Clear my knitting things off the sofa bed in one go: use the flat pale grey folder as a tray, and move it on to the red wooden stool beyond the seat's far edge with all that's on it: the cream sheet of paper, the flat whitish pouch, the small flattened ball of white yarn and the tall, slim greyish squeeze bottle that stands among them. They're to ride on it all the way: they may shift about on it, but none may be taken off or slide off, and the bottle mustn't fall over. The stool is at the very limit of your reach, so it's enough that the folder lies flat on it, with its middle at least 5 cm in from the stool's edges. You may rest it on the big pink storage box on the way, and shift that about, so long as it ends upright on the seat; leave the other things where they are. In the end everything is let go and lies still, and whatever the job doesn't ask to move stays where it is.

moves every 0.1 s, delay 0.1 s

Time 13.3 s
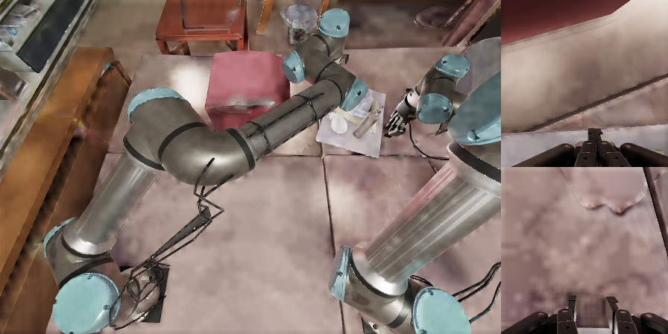C564 R634689378498600500467500406035 L568668403518597515534479592000

L505563497501501505500
L502537498
L501519499
L501510499
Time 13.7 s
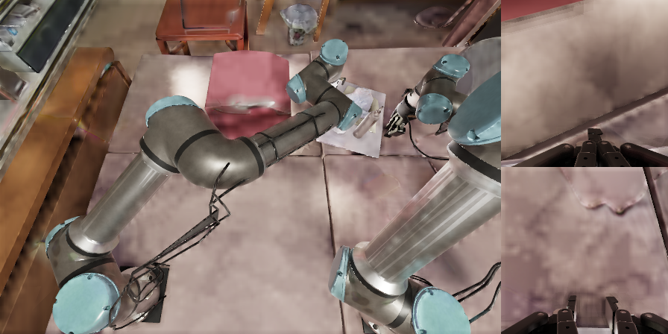C564 R634689378498600500467500406035 L570685403514598516536479591000

L501504500
hold
hold
hold
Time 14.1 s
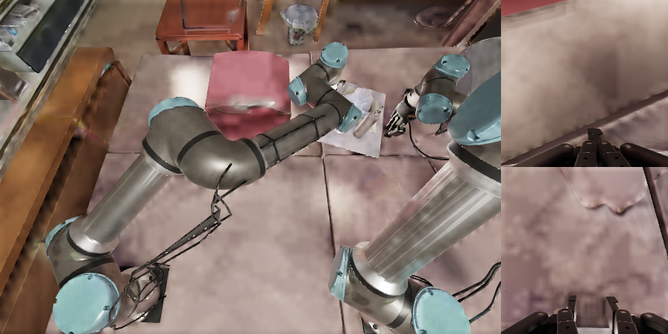C564 R634689378498600500467500406035 L570687403514598516536480591000

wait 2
L503499498
L511499496
L515499494
L513500495
L509501496
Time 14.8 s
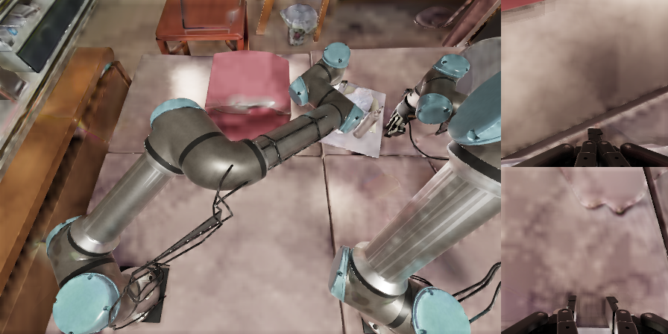C564 R634689378498600500467500406035 L572686402514598516536480591000

L505501498
L503500499
hold
hold
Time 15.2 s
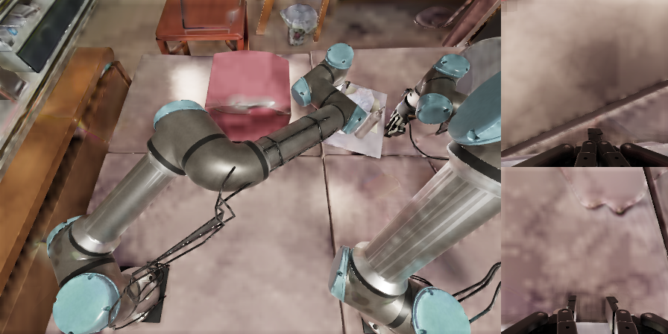C564 R634689378498600500467500406035 L574687401514598516536480591000

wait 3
L501501499
L502501499
L502501499
L503500499
L503500499
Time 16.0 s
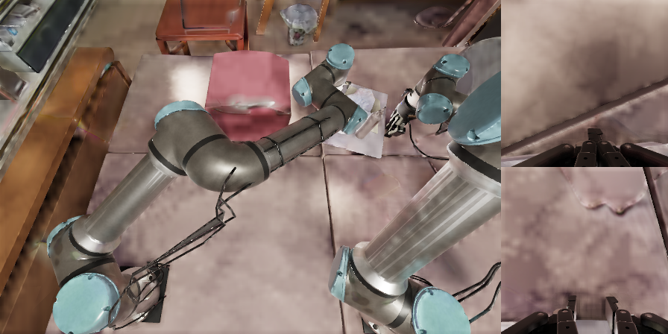C564 R634689378498600500467500406035 L574687401514598516536480591000

L502500499
hold
hold
hold
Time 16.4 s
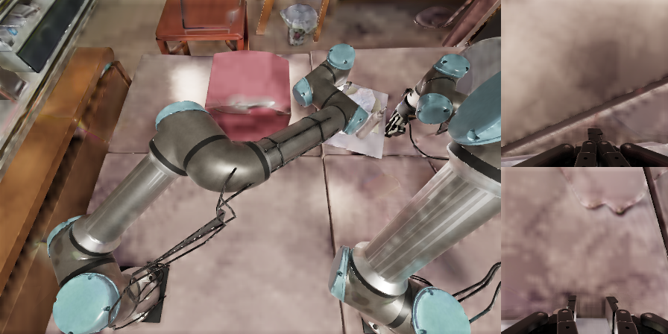C564 R634689378498600500467500406035 L575687401514598516536480591000

hold
L502500499
L503500499
L504500498
L504499498
R499499501 L504499498
R499498501 L503498498
R498496501 L503496498
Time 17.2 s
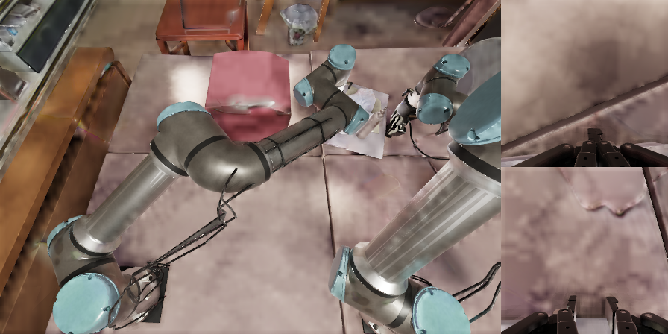C564 R635688378498600500466500406035 L575687401513598516536480591000

R498494501 L503493498
R497492501 L504491498
R497491501 L504488498
R497491501 L504487498
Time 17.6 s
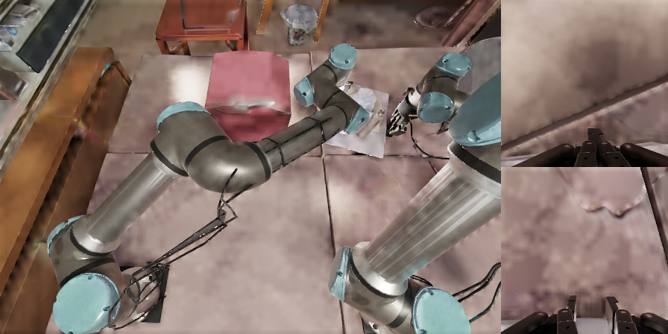C564 R635687378498600500466500406035 L575686401513598516536480591000

R497491501 L504487498
R497493501 L504488499
R497495501 L504489499
R497497501 L504491499
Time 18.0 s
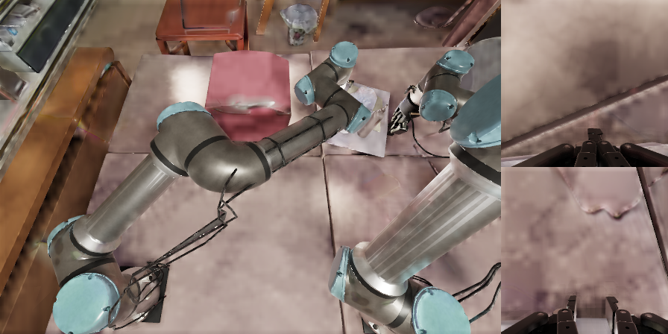C564 R635685378498600500466500406035 L575685401513598516536480591000

R497499501 L503493499
R497499501 L503493498
R497500501 L503494498
R497500501 L503494498
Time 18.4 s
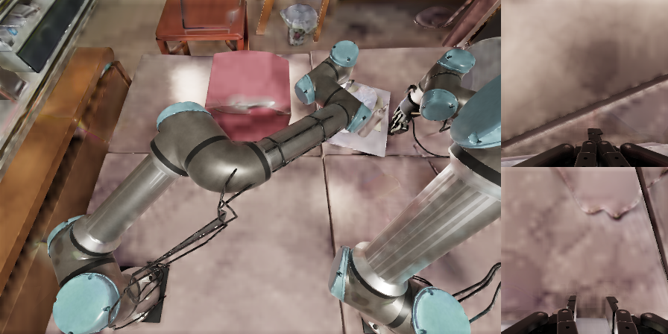C564 R635685378499600500466500406035 L575684401513598516536480591000

R497500501 L503494499
R497500501 L503494499
R497498501 L504492499
R496495501 L504490499
R495489500 L502484498
R493483500 L501478497
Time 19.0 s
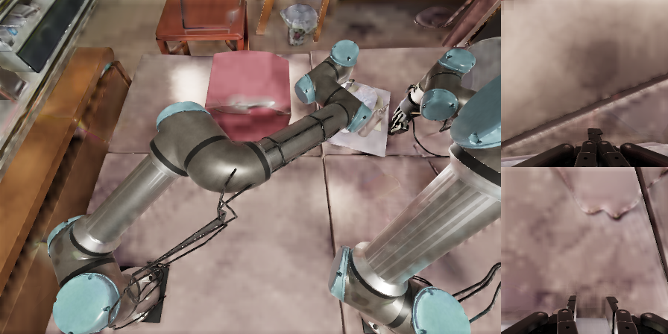C564 R635684378499600500466500406035 L575684401513598516536480591000

R487476498 L495470494
R482470495 L490464492
R475463493 L483457489
R471457491 L478452487500500499500
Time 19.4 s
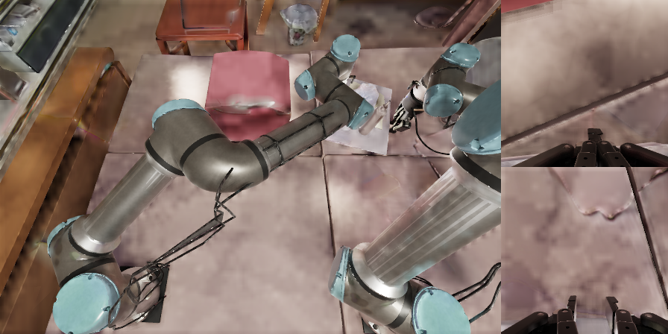C564 R634680377499600500466500406035 L574680400513598516536480591000

R467453489 L474447485501499499500
R465450488 L472444484
R464448488500498501500 L471442483
R463447488 L470441483500499498500
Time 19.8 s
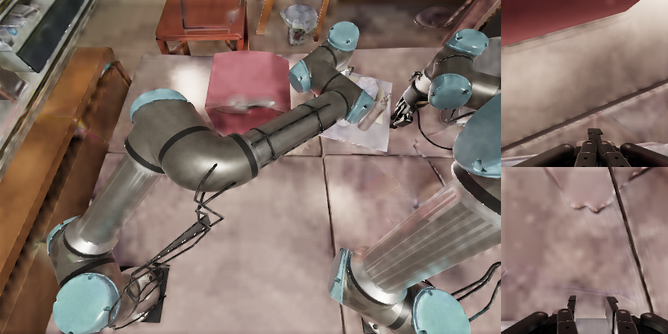C564 R628669375499600500466500406035 L568669397512598517535480591000

R463447488 L470441482500498498500
R463446489501497500500 L469441482
R462448491501497500500 L468443482500498499500
R462450492501497500500 L467445483500498499500
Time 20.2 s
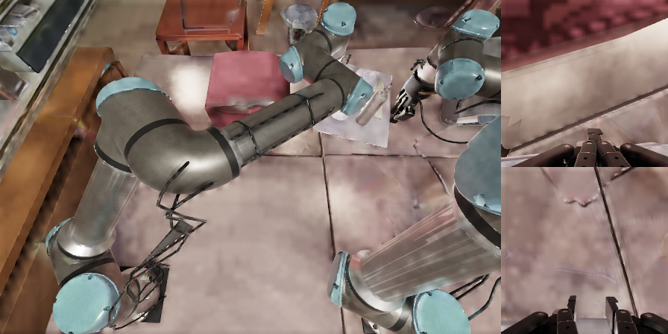C564 R619655372499600500468500405035 L559654393512598517534480592000

R461453495500497501500 L466449486500498499500
R460457497500497501500 L465453488500497499500
R459461499500497501500 L465457491
R459464501500497501500 L464461493
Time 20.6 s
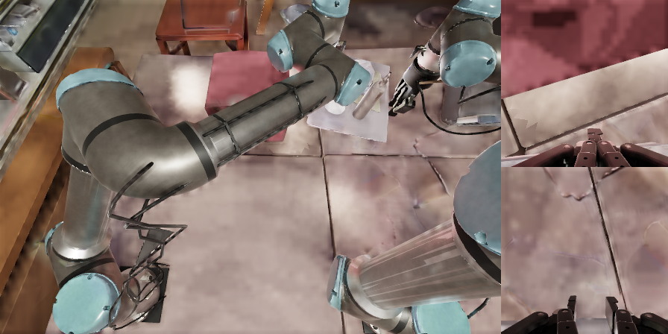C564 R612645370499600500470500405035 L552644390512598517532480592000

R458467503501497501500 L464464495500497499500
R458470505501497501500 L463466496
R457471506501497501500 L462468497
R457472507500497501500 L462469498500498499500
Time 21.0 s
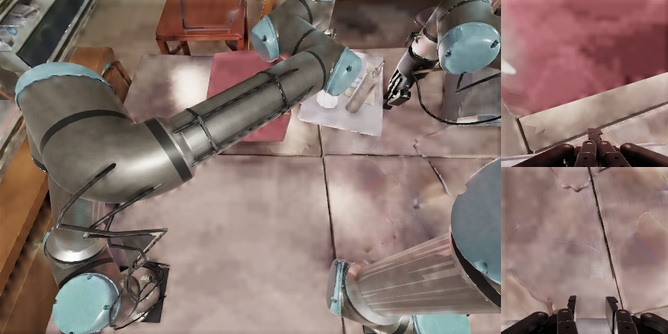C564 R602636370499600500472500404035 L542635389512598518529480593000

R456472507500497501500 L462470498500498499500
R456473507500497501500 L462470499500497499500
R456473507500497501500 L462470499500497499500
R456474507500497501500 L462470499500497499500
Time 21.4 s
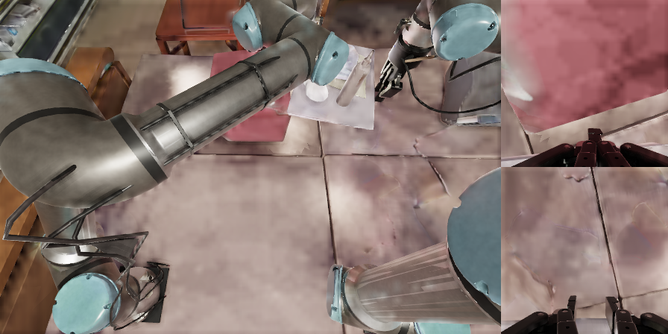C564 R593629372499600500474500403035 L532628389511598518527480594000

R456474507500497501500 L462470498
R456474507500497501500 L462470498500498499500
R456474507500497501500 L462470498500498498500
R456474507500497501500 L462470498
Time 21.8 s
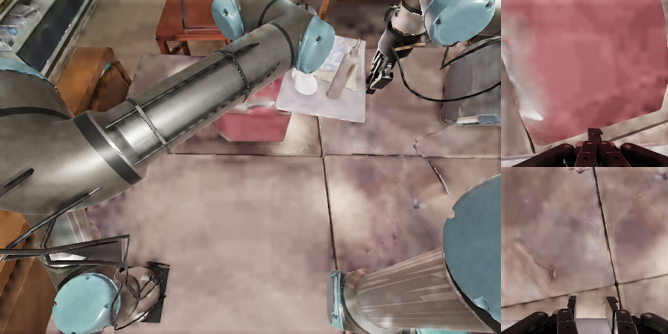C564 R585623373499600500476500403035 L523622390510598518525479595000

R456475507500497501500 L462470499500498498500
R456475507500497501500 L462470499500498499500
R456475507500497501500 L462471499
R456474507500497501500 L462471499500498499500
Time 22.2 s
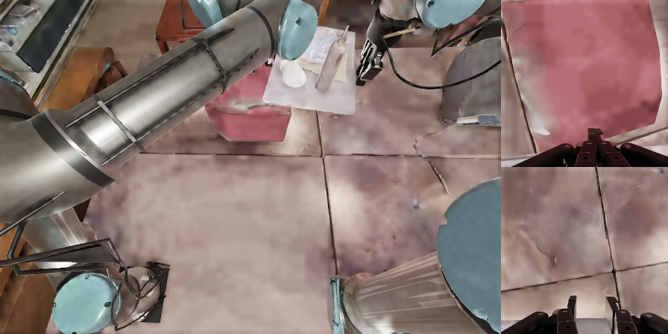C564 R575617375499600500478500402035 L514616390511598519523479595000

R456474507500497501500 L462471499500498499500
R456474507500497501500 L462471499
R456474507500497501500 L462471499500498499500
R456475506 L462471499
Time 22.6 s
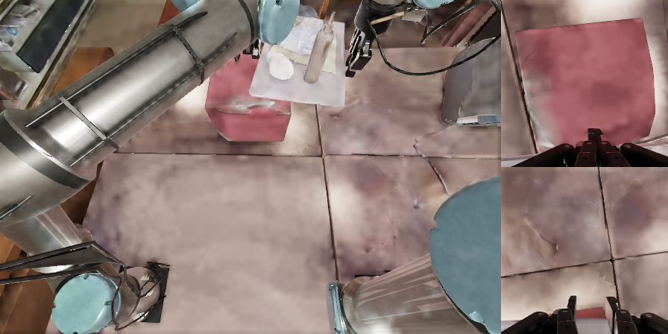C564 R566610376499600500481500402035 L504609390510598519521479595000

R456475506 L462471499500498499500
R455475506500498501500 L462471499
R457476505 L463471500
R459477505 L465472500500499499500
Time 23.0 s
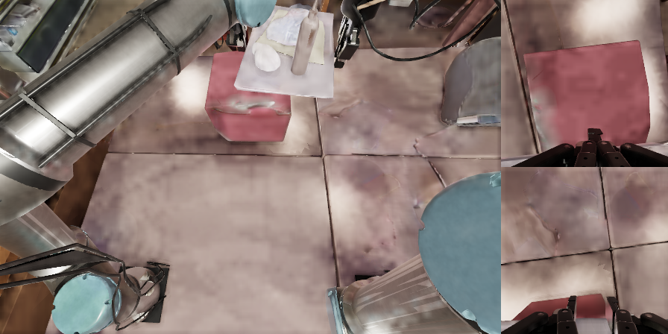C564 R555603378499600500482500402035 L493602390510598519519479596000

R463480504 L470475500
R468482504500498501500 L474478500
R474487503 L481482499
R479490502 L486486499
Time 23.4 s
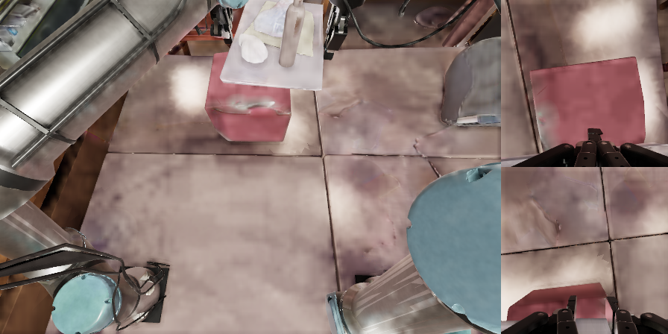C564 R548598379499600500483500401035 L485597391509598519519479596000

R485494501 L492490499
R489497501 L496492499
R492499501 L499494499
R493500501 L500495498
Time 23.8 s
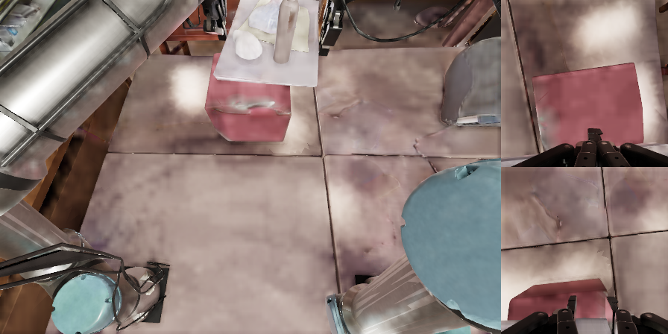C564 R545596379499600500484500401035 L482595391509598519518479596000

R494501500 L501496498
R495501500 L502496498
R495501500 L502497498
R495501500 L502497498
R495501500 L502497499
R491505501 L498502499500500498500
R487509501 L494506499
R484513502 L491511499
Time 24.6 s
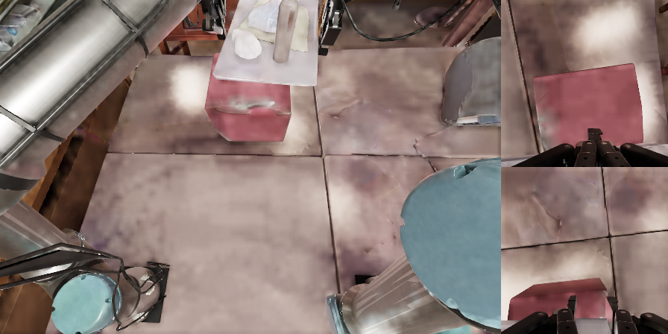C564 R544596379499600500484500401035 L482595391509598519518479596000

R482517502 L488514500
R480518502500499500500 L487515500
R481517502 L488514500500499498500
R481517502 L488514500
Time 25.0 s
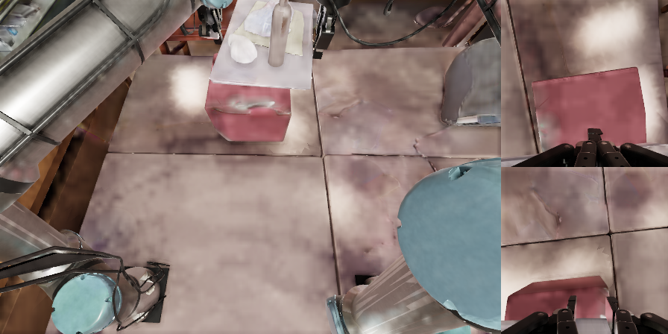C564 R542598380499600500484500401035 L479598391510598519518479596000

R482517502 L488515499
R481518502500499499500 L488515499
R481518503 L487516499500500497500
R480519503 L487516499
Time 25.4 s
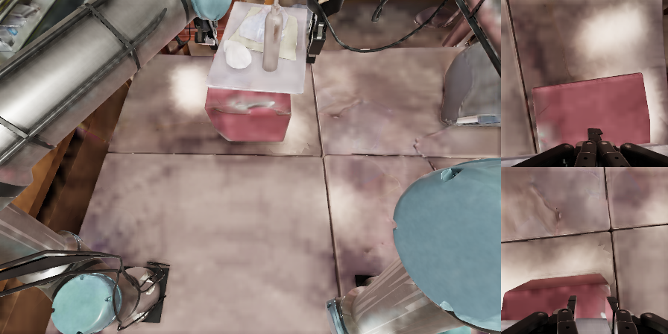C564 R538602380500600501485501401035 L475603391510598519517479596000

R480519503 L487516500
R480519503499499499500 L487517500
R482516502 L489514500
R482516502 L489514499500500497500
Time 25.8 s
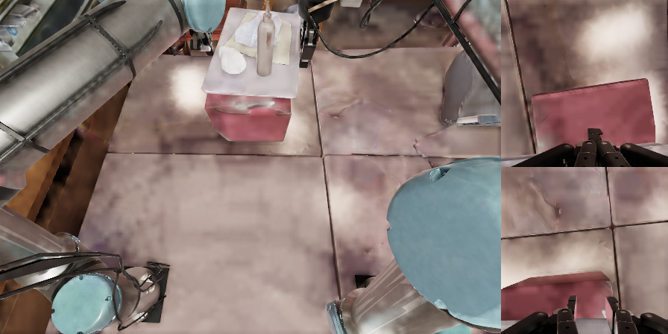C564 R534606381501600500485501401035 L471607391511598519516479596000

R482516502 L489514499
R481516502500499499500 L488515499500499497500
R481517502 L487516499
R480518502 L487516499
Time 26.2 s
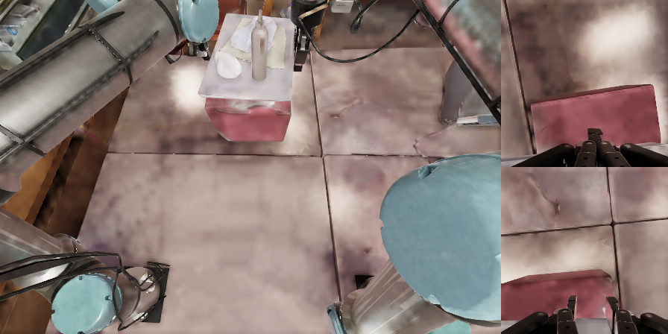C564 R531609381502600500486500401035 L468611392512597519516479597000

R480518503500499499500 L487516499500500497500
R480519503 L487516500
R482517503 L489514500
R482517502500499499500 L489515500500500497500
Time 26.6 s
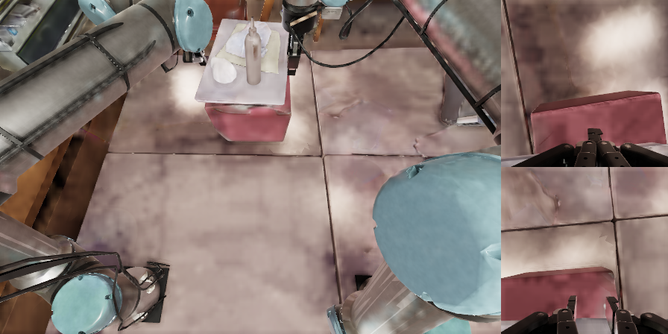C564 R527614382503600500486500401035 L464616392514597519515479597000

R482517502 L489515499
R481517502 L488516499
R480517502500499499500 L487516499500499497500
R480518503 L487516499500499497500
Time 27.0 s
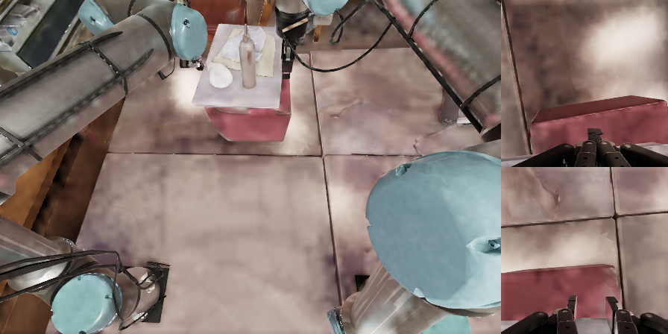C564 R524617382505600500487501401035 L461620392515597519514479597000

R480518503500499499500 L487516499500499497500
R480518503500499499500 L487516500500499497500
R482516502 L489514500
R482515502500499499500 L489514500
